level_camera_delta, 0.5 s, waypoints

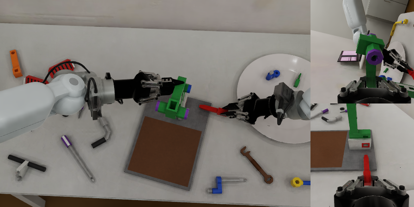R 211 1056 459, -69 69 20, 28 0 96, 18. L 61 856 445, 97 18 16, -13 95 -27, 22. Camera 1092, 0 91 42, 100 0 0

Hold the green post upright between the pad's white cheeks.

R500500500500500500482 L499508501500500500478
